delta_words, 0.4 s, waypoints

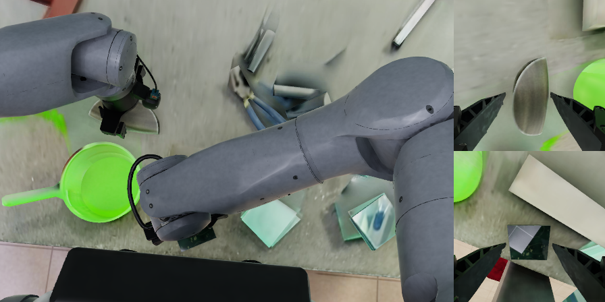R -64 887 38, 4 99 -10, 93 0 37, 78. L -189 885 253, -1 100 -4, -25 -4 -97, 78. Camera 903, 0 98 19, 100 0 0

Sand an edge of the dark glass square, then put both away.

R down 3 near 1 tipaway 0 L down 5 near 1 tipaway 0
